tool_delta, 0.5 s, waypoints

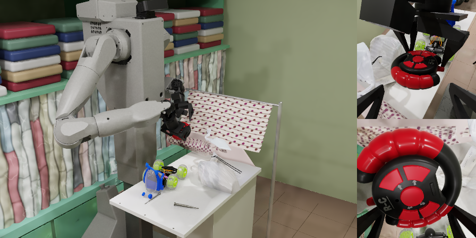R -3 717 1713, 26 84 48, 80 9 -59, 81. L 11 662 1792, 7 61 -79, -98 20 7, 89. Camera 882, 0 34 94, 100 0 0

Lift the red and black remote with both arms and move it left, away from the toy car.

R500500500500500500490 L498500521501501501500
